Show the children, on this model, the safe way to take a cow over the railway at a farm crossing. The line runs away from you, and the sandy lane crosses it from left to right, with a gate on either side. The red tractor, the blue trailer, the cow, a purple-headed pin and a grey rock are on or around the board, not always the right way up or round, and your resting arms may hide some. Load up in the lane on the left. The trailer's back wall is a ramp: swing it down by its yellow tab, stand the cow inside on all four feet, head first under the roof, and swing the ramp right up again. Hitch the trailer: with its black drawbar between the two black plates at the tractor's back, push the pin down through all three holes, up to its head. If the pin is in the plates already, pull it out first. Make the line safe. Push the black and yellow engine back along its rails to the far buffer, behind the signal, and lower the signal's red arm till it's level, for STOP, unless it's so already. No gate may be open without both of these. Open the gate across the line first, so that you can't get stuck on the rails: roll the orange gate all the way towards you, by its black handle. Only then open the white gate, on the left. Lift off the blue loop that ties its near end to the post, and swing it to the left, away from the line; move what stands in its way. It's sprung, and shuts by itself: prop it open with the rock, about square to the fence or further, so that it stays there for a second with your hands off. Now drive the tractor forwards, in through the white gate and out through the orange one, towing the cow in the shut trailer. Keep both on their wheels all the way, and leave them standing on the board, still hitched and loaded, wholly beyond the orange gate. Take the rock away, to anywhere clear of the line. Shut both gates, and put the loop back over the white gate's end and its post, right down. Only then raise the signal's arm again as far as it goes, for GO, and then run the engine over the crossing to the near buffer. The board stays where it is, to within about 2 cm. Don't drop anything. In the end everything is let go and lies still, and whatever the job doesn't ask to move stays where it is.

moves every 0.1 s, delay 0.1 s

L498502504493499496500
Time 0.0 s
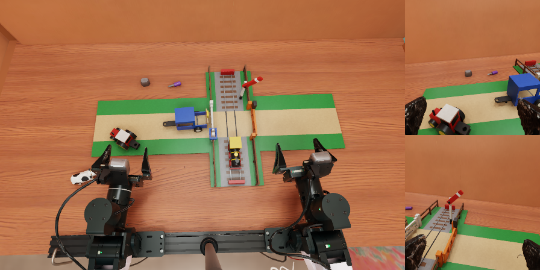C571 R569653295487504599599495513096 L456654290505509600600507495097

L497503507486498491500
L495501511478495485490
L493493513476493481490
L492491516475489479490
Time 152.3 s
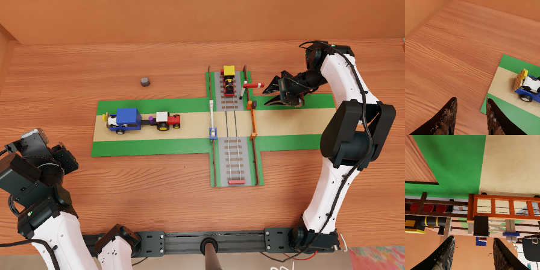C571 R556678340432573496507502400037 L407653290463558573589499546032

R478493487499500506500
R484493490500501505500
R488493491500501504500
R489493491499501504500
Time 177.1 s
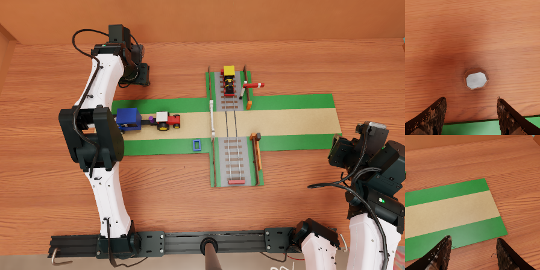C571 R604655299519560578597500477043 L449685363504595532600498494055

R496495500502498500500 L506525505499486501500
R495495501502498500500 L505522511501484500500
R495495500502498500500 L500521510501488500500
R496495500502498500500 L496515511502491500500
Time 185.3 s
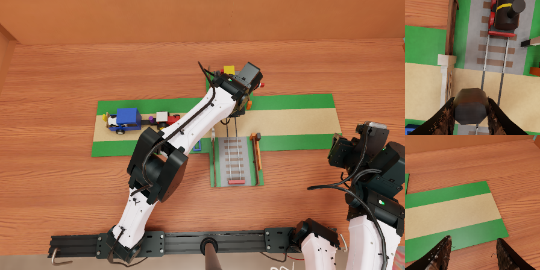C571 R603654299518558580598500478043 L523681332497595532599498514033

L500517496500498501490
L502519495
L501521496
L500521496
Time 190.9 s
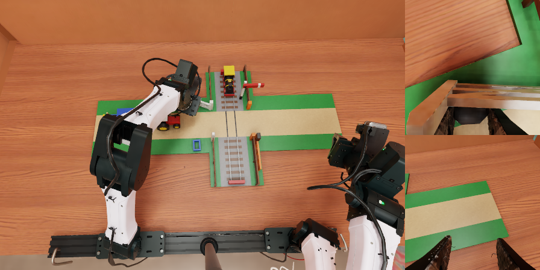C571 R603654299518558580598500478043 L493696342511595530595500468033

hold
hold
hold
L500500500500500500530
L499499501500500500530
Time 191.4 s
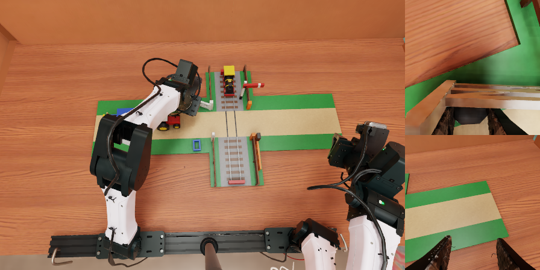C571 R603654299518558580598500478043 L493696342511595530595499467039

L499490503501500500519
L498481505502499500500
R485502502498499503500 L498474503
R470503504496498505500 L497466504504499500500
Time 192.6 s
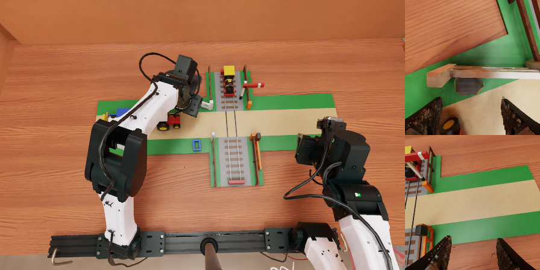C571 R578659301502569573599508490043 L493688338511596527594499467063

R478489509499506504500 L474468487503492499500
R478490509499507504500 L467474486505489499500
R473489510498506504500 L461477484508487498500
R465491511497504504500 L456474482510486498500
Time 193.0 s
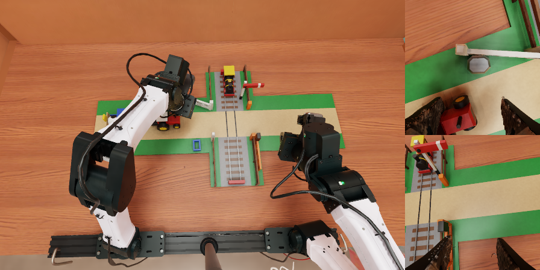C571 R567661302499574567599510492043 L487682333511595530596498471063

R474490510499505504500 L463472488510487498500
R474489510499506503500 L464474487510487499500
R470490510498505503500 L462478484510487499500
R463491512498504503500 L456479479509486499500
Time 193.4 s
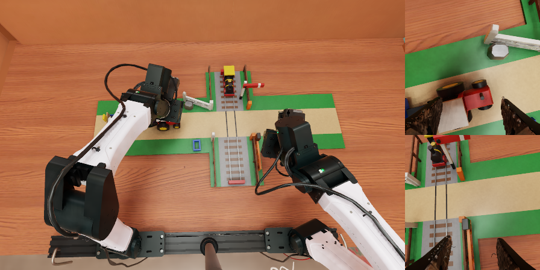C571 R555662303496578563599511493043 L478677328511591539598497480063

R472491511499505502500 L462479485508487499500
R472491511499505502500 L463479485509487499500
R468491512499504501500 L462481483510487500500
R461492513499503501500 L457481478510486500500
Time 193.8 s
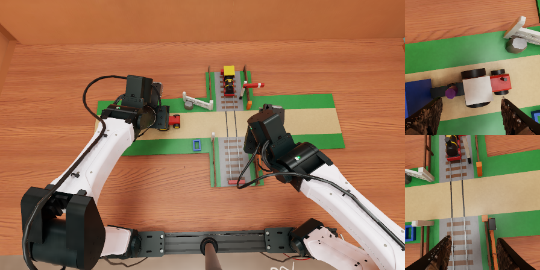C571 R543663304495581558599511494043 L468674323508588546599496490063

R470492511500504501500 L464481484509488500500
R470492511500504501500 L464482484509488500500
R467492511500503500500 L463484482509488500500
R460493513499502500500 L459483477509487500500
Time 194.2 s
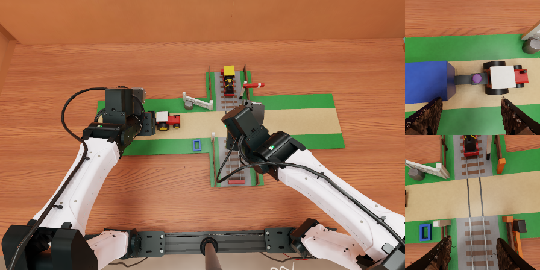C571 R532664306495584555599510495043 L458670318504584554600496499063

R469493511 L468484482508490501500
R469493512501503500500 L468484483508490501500
R465493512501503499500 L465486481509490502500
R459494513501502499500 L460485477509488502500
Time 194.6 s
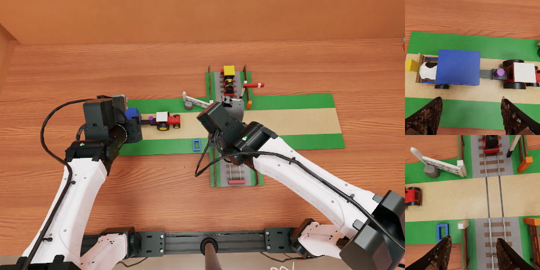C571 R520664308495586552600508497043 L448667312498580560599495510063

R468495511 L468486481508491502500
R469495511501502499500 L469486482508491503500
R466494512501502498500 L466487480508491503500
R458495513502501498500 L462486476508489504500
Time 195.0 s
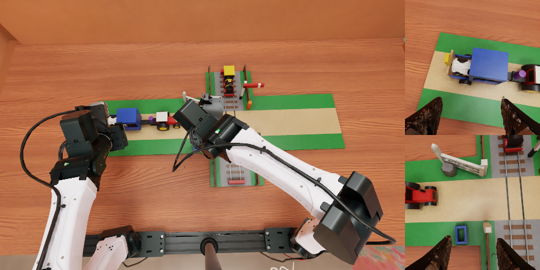C571 R508665309496587549600505498043 L438663306490575566598496520063

R467497511502501498500 L470487481507491503500
R468497511503501498500 L471488481507492504500
R465495512503501498500 L467488479507491504500
R458496513504500498500 L463487476508490505500
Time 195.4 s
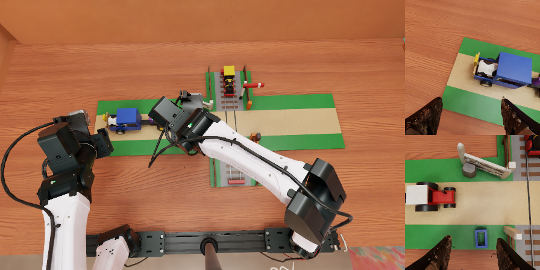C571 R495666311497587548600502501043 L427660301481569569595497530063

R467498511504501498500 L472488481507492504500
R468499511504501498500 L473489480506492504500
R469499512504501498500 L471490479506492504500
R467499513504501498500 L470489478506491505500
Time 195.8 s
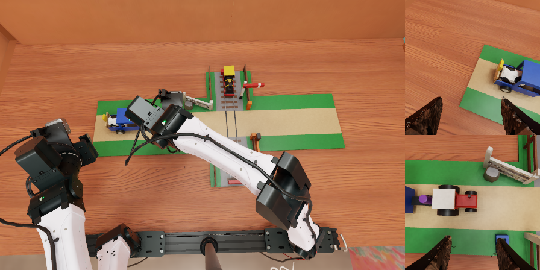C571 R483667313498587549600500505043 L417656295471564571592498539063

R472501510504501498500 L475490481506493505500
R481500509504501499500 L484492486504496503500
R490503510503502500500 L492496491502498502500
R495505511502502500500 L498497494
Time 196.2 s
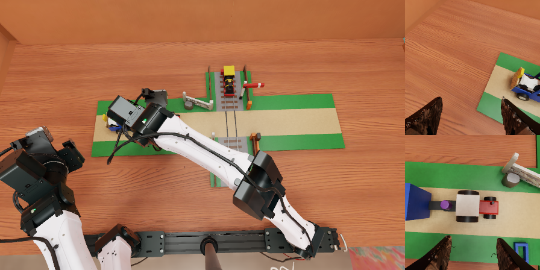C571 R474668314498587550600498507043 L409654291464559572589499546063

R497508512 L498497495
R498509512 L498497494
R497508512 L497497494
R496505512502501501500 L497497494
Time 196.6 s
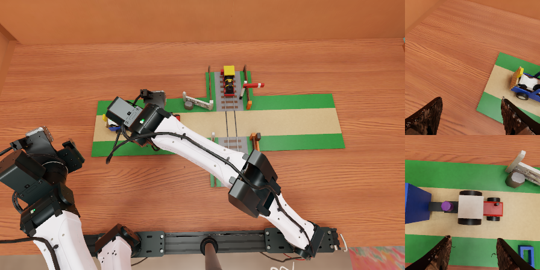C571 R473671315499587550600497507043 L409654291465559573590499545063

R496505512 L497497494501498501500
R497505512 L497497494501497501500
R499505511 L497497494501497501500
R500504510 L497497494501497501500
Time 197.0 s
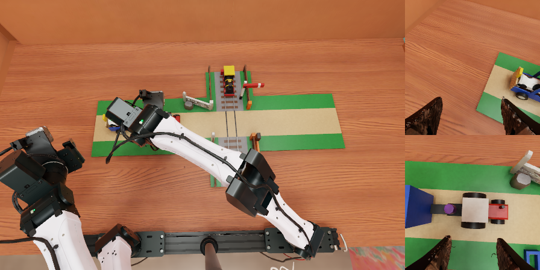C571 R471673316498586550600498507043 L409654291465559573590499544063

R500501510 L497497494501497501500
R500499510 L497497494501497501500
R501499510 L497497494501497501500
R501499510 L497498494
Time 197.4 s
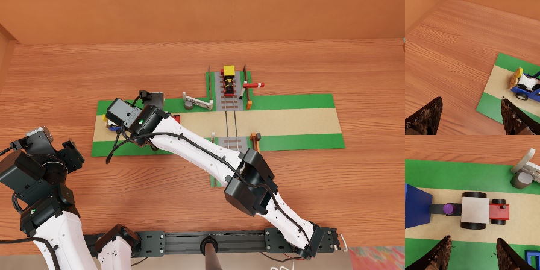C571 R471674316498587550600498507043 L409653291465558573590499544063

R501499510 L498500495
R501499510 L498502497
R501499510 L499503497
R501499510 L499503497
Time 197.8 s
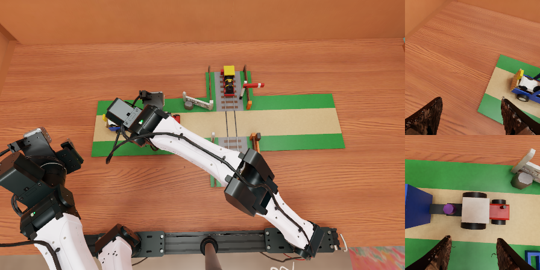C571 R471674316498587550600498507043 L409652290463557573589499545063

R501499510 L499503497
R501499509 L499502497
R501499510 L499502497
R501500508 L499502498
R501500508 L499502498
R502500507 L499502498
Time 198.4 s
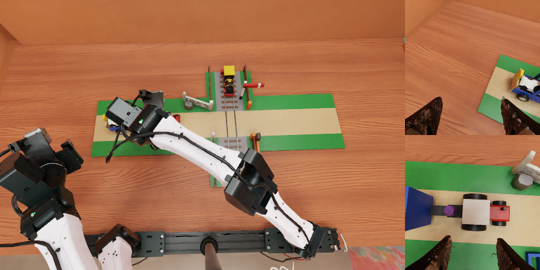C571 R471674317498586550600498507043 L409653290463557573589499545063

R502500507 L499502498
R502500507 L499502498
R502500507 L498502498
R502500507 L499502498
R502500507 L499502498
R502500507 L499502498
R501500506 L499502498
R501500506 L499502498
R501500505 L499502498
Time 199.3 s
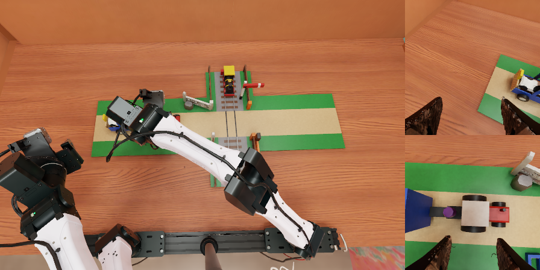C571 R471674317498586550600498507043 L409653290463557573589499545063

R501500505 L499502498
R501500505
R501500505
R501500505
R501500505
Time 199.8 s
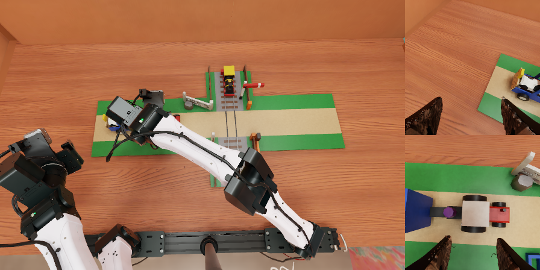C571 R471674317498586550600498507043 L409653290463558573589499546063

R501500504
R501499503
R501499502
hold
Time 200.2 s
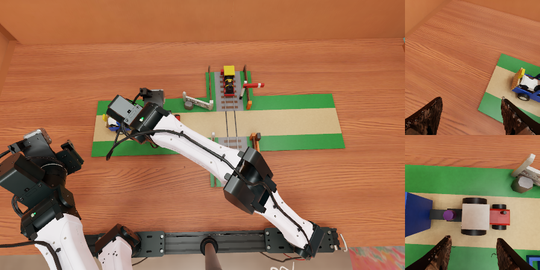C571 R471674318498586551600499506043 L409653289463558573589499546063

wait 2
R504510504499500499500
R506521506498501498500
R508527509497501497500
R509533508496500496500
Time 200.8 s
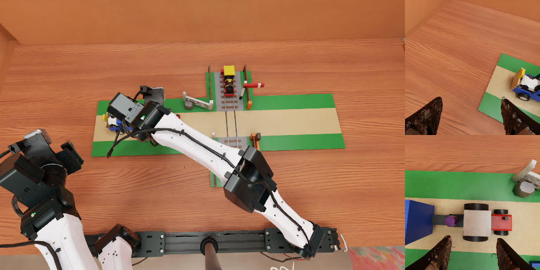C571 R470674320496585552600501506043 L409653289463558573589499546063

R507533507496499497500
R506530504496499497500
R505523499496499497500
R504522498496499498500
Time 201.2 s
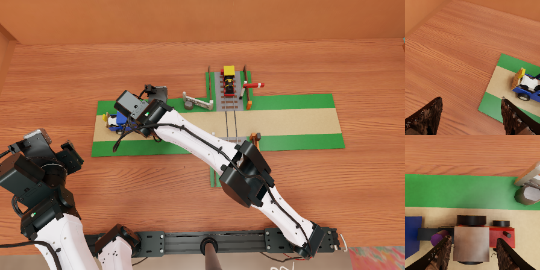C571 R472681325498586552600500505043 L409653289463558573589499546063

R503521499496499498500
R504522499496499498500
R504519497496499498500
R504514495496499498500
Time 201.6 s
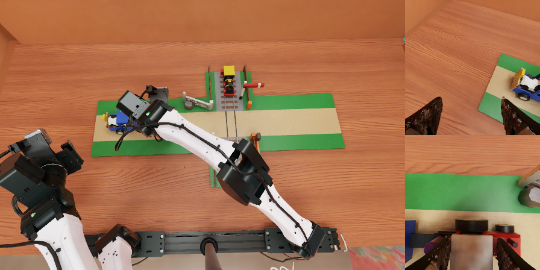C571 R472684326498586551600499505043 L409653289463558573589499546063

R500506492497499499500
R497500491498498500500
R497500491
R497500491
R498500492
R498500492
R498500492
R498500492
R498500492
R499500494
R500500494
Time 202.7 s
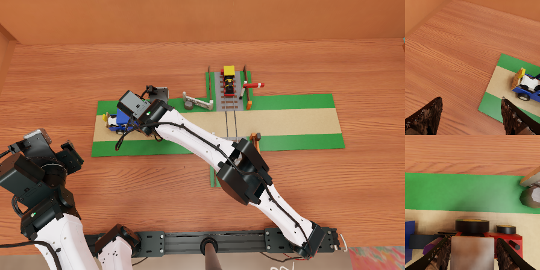C571 R472685327498586550600500505043 L409653289463558573589499546063

R499499495
R500499495
R500499495
R500499496
R500499496
R500499496
R500499496
R500499496
R500499496
R500499496
R500499496
R500499496
